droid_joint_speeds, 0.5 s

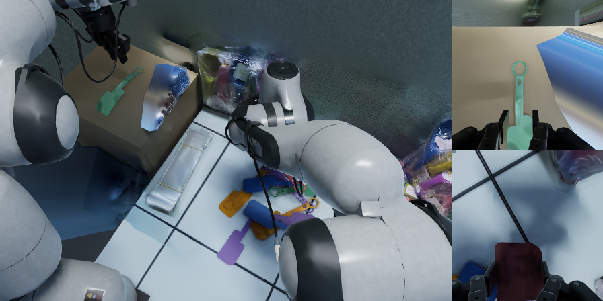R joints 21 32 9 -104 -8 133 -24, 565 55 71, -1 -2 -100, 85 -53 0, 56. L joints 19 16 10 -98 -7 110 35, 560 533 257, -1 -10 -100, -8 -99 10, 33. Camera 84 -38 954, 43 20 -88, 43 -90 0

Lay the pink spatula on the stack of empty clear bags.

[-0.01, 0.00, 0.01, 0.00, -0.01, 0.00, 0.01, 0.82, 0.00, 0.01, 0.00, 0.01, 0.01, 0.00, -0.01, 0.64]
